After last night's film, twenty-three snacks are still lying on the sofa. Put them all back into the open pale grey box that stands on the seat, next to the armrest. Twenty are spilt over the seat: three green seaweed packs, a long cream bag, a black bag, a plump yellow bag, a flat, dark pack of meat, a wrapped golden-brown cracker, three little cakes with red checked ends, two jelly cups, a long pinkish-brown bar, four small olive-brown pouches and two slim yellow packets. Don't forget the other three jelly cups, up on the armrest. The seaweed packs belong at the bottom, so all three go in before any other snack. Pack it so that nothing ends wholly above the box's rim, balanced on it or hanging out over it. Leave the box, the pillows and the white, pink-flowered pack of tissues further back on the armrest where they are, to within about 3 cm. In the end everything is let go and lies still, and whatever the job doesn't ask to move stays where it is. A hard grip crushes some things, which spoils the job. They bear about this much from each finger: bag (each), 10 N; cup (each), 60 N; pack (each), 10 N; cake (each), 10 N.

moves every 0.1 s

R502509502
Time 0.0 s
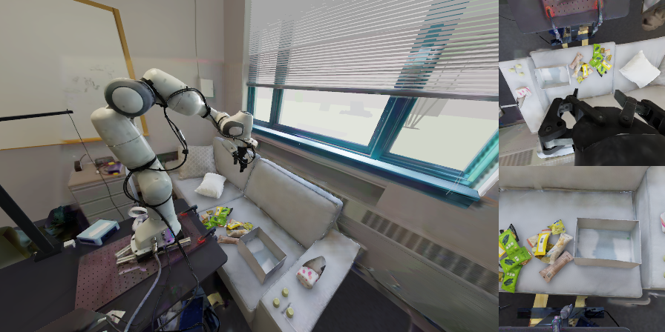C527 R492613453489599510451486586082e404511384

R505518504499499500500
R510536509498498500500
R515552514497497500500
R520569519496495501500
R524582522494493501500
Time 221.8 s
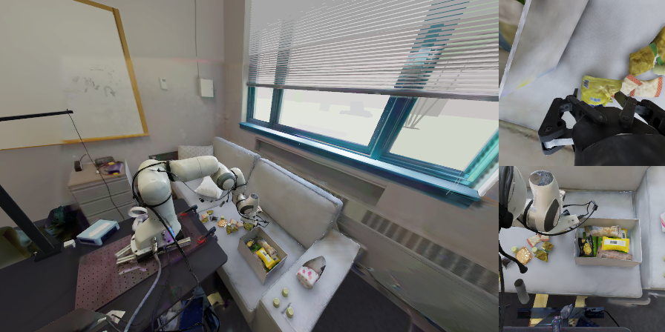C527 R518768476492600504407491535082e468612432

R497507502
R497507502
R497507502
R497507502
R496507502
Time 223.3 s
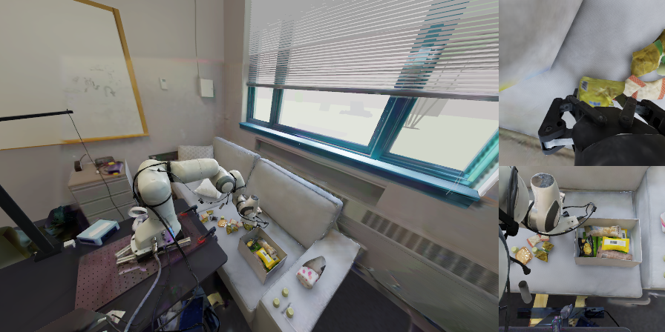C527 R517772477490599503407489534082e467616431

R500500499501501500492
R501500499501501500492
R501500500500501500494
hold
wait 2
R500500500500500500505
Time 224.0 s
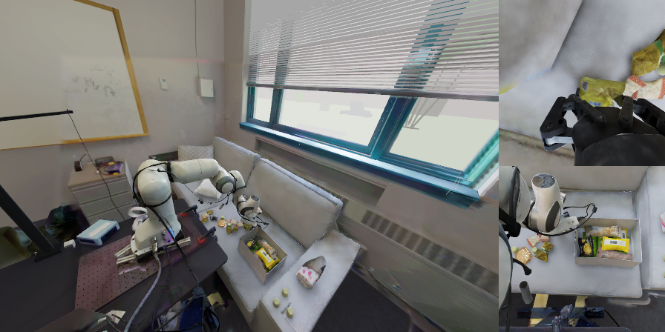C527 R517772477489599504407489535075e467616431

R500500500500500500505
R500500500500500500496
R500500500500500500494
hold
hold
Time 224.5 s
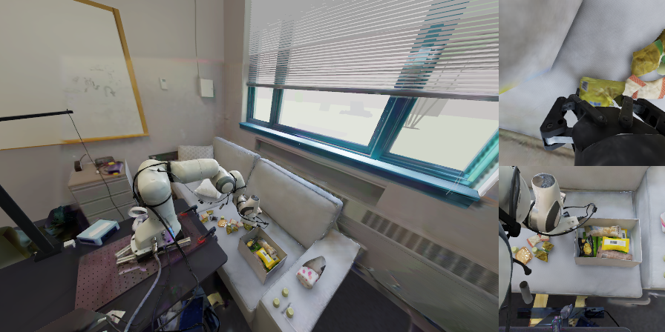C527 R517772477489599504407489535074e467616431

hold
hold
R500500500500500500508
R500500500500500500508
R500500500500500500496
R500500500500500500491
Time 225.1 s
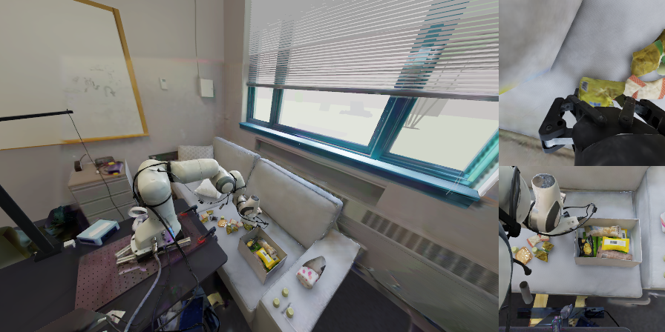C527 R517772477489599504407489535076e467616431

R500500500500500500494
hold
hold
hold
R500500500500500500505
R500500500500500500505
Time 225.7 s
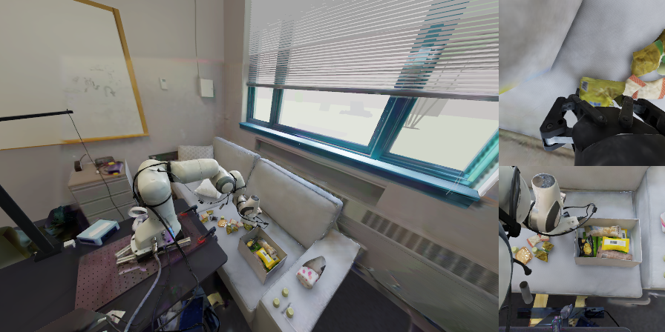C527 R517772477489599504407489535077e467616431

R500500500500500500496
R500500500500500500494
hold
hold
hold
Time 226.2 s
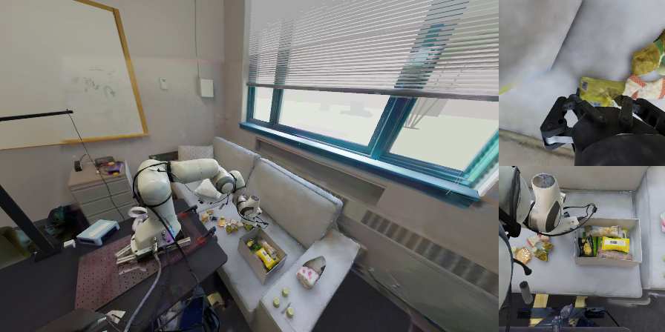C527 R517772477489599504407489535073e467616431

hold
R500500500500500500508
R500500500500500500508
R500500500500500500496
R500499500500500500491
R500499500500500500494
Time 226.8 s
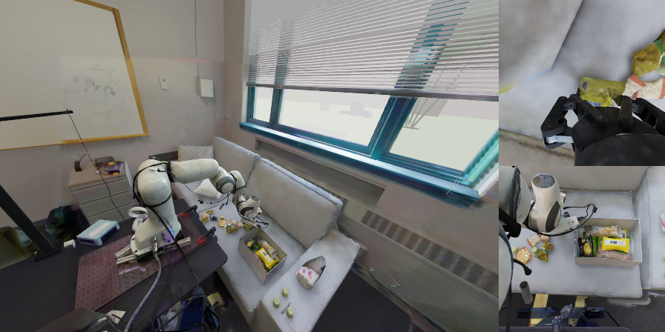C527 R517772477489599504407489535071e467617431

hold
hold
hold
R500499500500500500505
R500499500500500500505
R499499500500500500496
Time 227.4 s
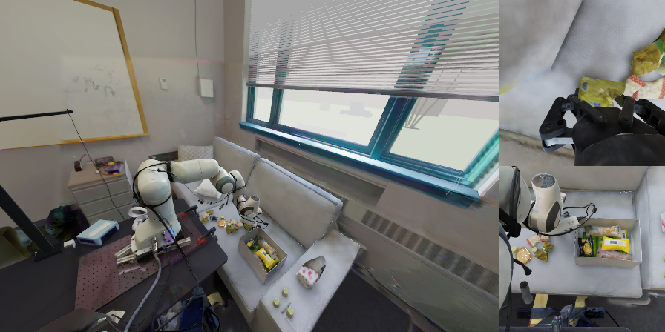C527 R517772477489599504407489535077e467616431

R499499500500500500494
hold
hold
hold
hold
R500500500500500500508
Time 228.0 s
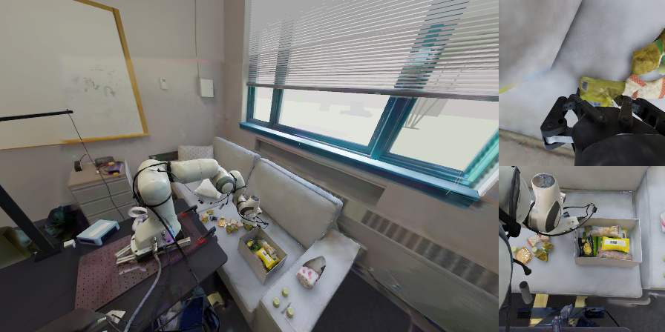C527 R517772477489599504407489535072e467616431

R500500500500500500508
R500500500500500500496
R500500500500500500491
R500500500500500500494
hold
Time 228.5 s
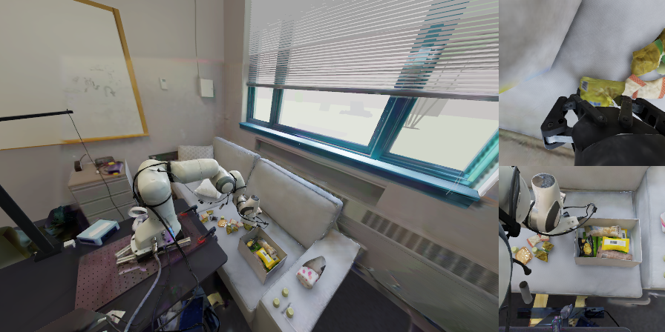C527 R517772477489599504407489535071e467616431

hold
hold
R500500499500500500508
R500500499500500500508
R500500500500500500496
R501499500500500500491
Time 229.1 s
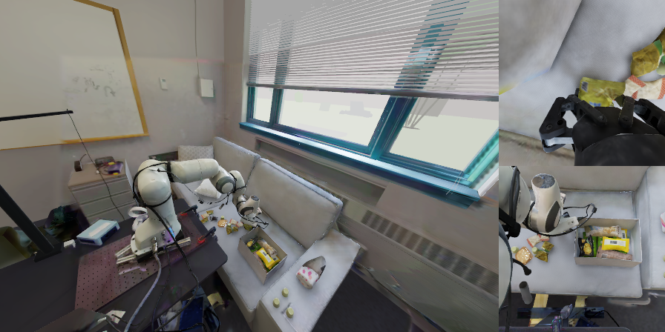C527 R517772477489599504407489535073e467616431

R501499500500500500494
hold
hold
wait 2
R500500500500500500508
R500500500500500500508
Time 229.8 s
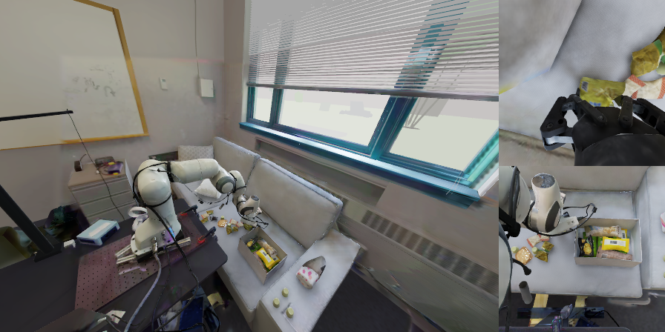C527 R517772477489599504407489535073e467616431

R501500500500500500496
R501500500500500500491
R500500500500500500494
hold
hold
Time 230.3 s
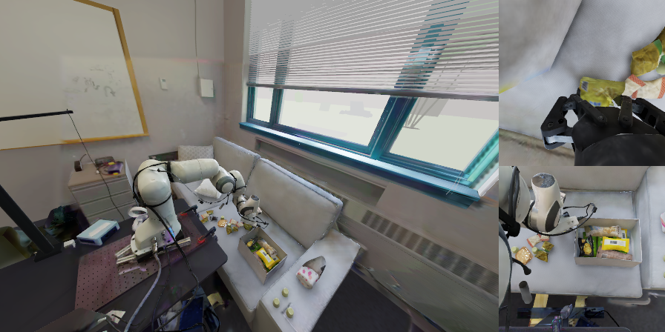C527 R517772477489599504407489535071e467616431

hold
R500500499500500500508
R500500499500500500508
R500500500500500500496
R501500500500500500491
R501500500500500500494
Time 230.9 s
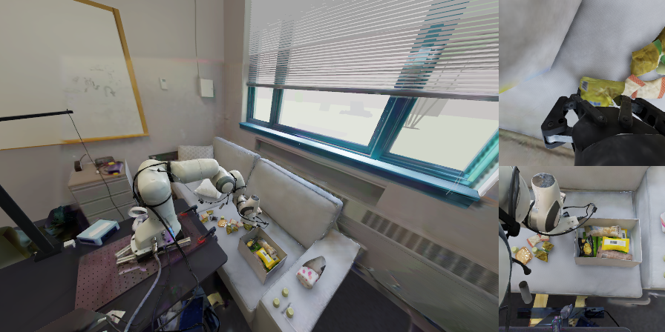C527 R517772477489599504407489535069e467616431

hold
hold
hold
R500501499500500500508
R500501499500500500508
R500501500500500500496
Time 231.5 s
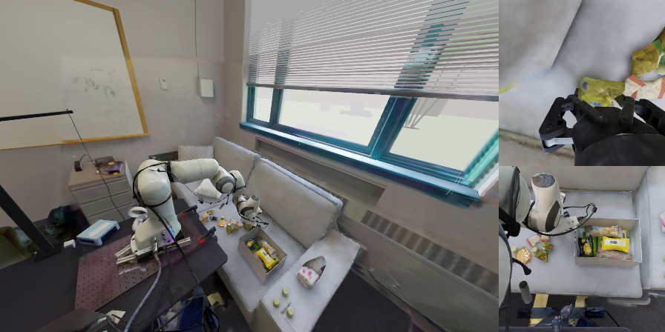C527 R517772477489599504407489535078e467616431

R500501500500500500491
R500501500500500500494
hold
hold
hold
R500501500500500500508
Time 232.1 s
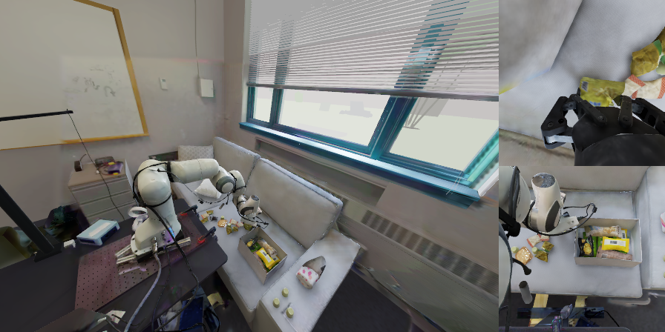C527 R517772477489599504407488535070e467616431

R500501500500500500508
R500501500500500500496
R501500501500500499491
R502499501500500499494
hold
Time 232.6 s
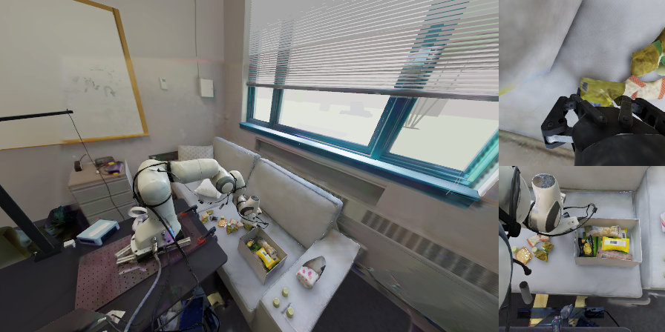C527 R517772476489599504407488535069e468616431

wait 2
R501492501
R501484501
R502470501
R500456499
R499438497499499500500
R497424495499498500500
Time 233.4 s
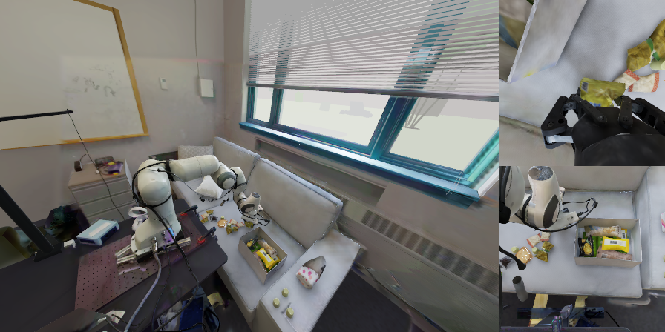C527 R520763478491600504407490535070e469607431

R499411485499497500500
R501403476499496500500
R509410455498495500500
R515419437498494499500
R522442421498493499500
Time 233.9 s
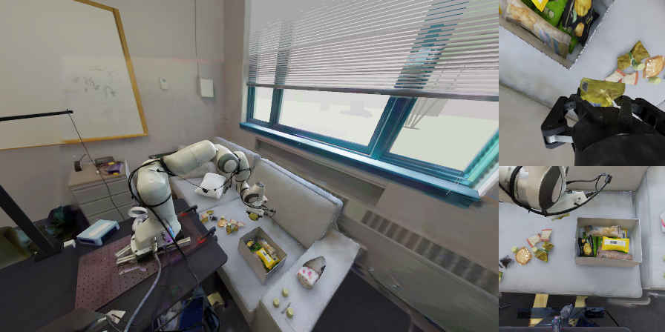C527 R527737472494600504405493531070e472583429

R525461413498492499500
R528478411499491498500
R531488414499491498500
R534493418499491497500
R536494422499491497500
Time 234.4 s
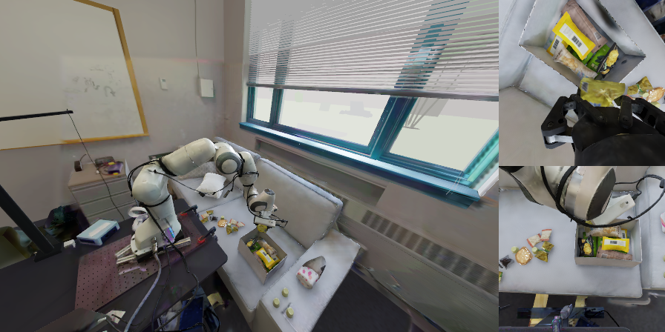C527 R542729435496600501403496523070e478574410

R538493426500492497500
R540494430500492497500
R539502437500493497500
R537511443500494498500
R526529461500495500500
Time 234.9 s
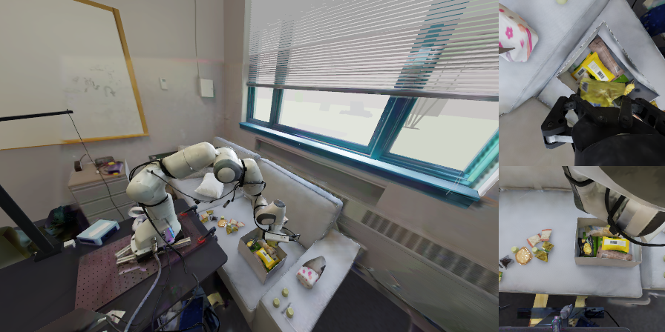C527 R555728409500600500401500516070e482575396

R519544477500497501500
R511551493
R507553503
R506546506
R507539506
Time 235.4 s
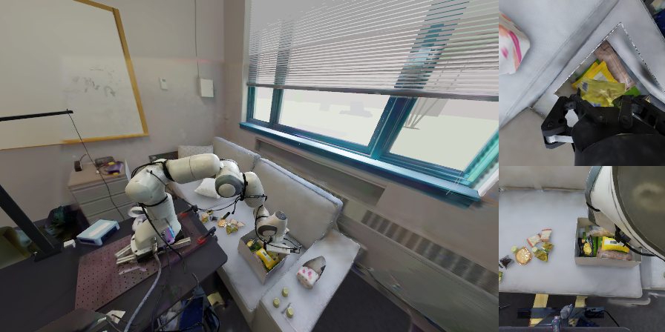C527 R557745401499600500401499515070e484591392

R508528506
R508520505
R508512505
R506506504
R504503504
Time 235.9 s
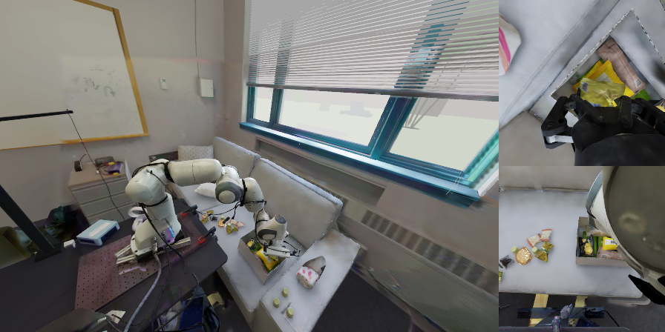C527 R559751402500600500401500515070e484599393

R503501504
R502501504
R501501504
R501501504
R500501503
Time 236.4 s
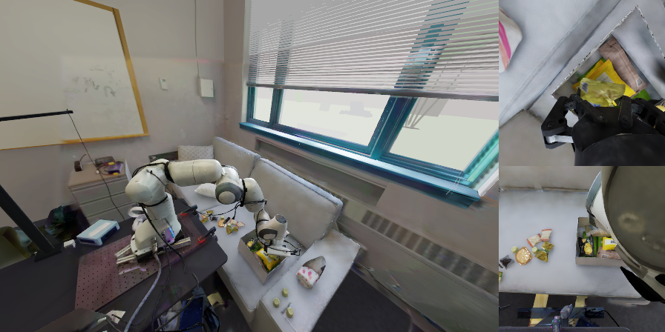C527 R559751403499600500401500513070e484600393

hold
hold
hold
R500499499500501500508
R500499499500501500508
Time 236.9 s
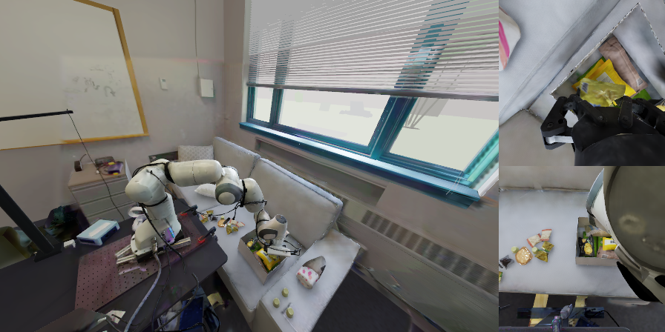C527 R559752403499600500401499513075e484600392

R500491499500500500506
R500484500
R499469501
R497454502
R488442516499503501505
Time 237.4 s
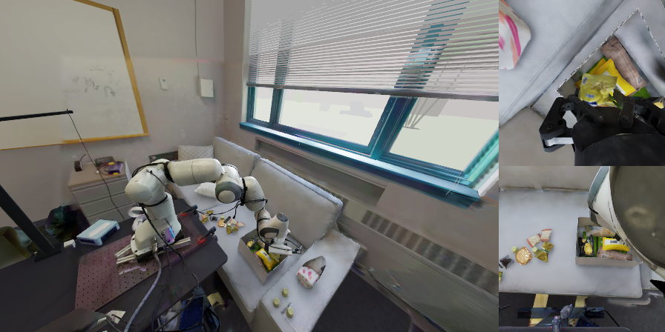C527 R562747404501600500401501513078e484596393

R477435530499505502505
R463441550498508503500
R452449564497511504500
R446456572495514505500
R444461572494517505500
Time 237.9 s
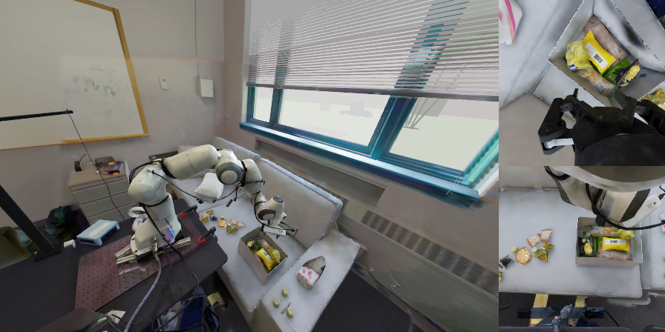C527 R553731427498600500403498523082e481579404

R447462568494518504500
R451462564494519503500
R456463556494517503500
R461465549494515502500
R468469538495512502500
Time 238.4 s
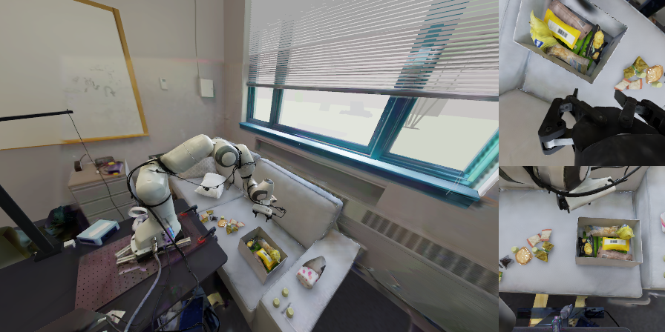C527 R539721455493600495409496541082e473570422

R473473530496510501500
R479479518497508501500
R483483510498506501500
R488487501498505500500
R491489495499504500500
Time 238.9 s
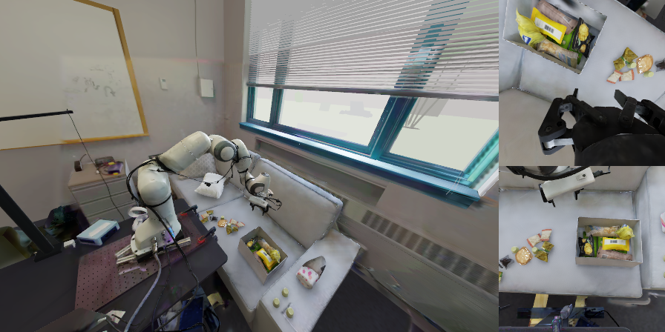C527 R534717465492600494411496546082e468567428

R493490492499503500500
R493490492
R494490493
R493490494
R494491495
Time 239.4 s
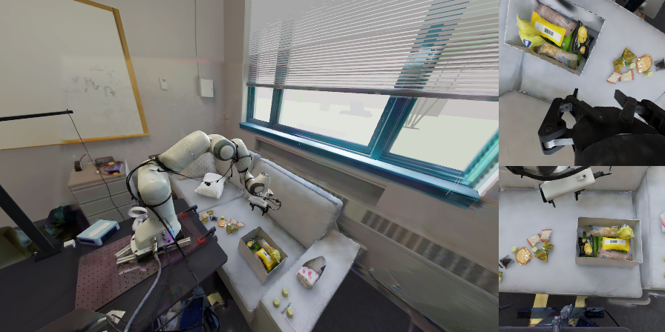C527 R533716464492599494412496548082e468566428

R495493497
R497496498
hold
hold
R502503500
